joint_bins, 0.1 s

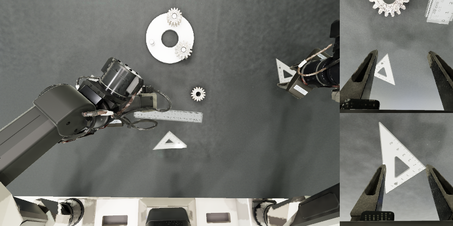R joints -5 109 -111 66 3 117, 407 -336 40, -3 0 -100, -86 51 2, 54. L joints -40 108 -101 59 15 53, 338 135 63, 1 0 -100, -100 -2 -1, 66. Camera 380 -3 563, -16 1 -99, 1 -100 -1

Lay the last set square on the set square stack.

128 128 121 134 128 128 103 146 128 126 129 120 138 170
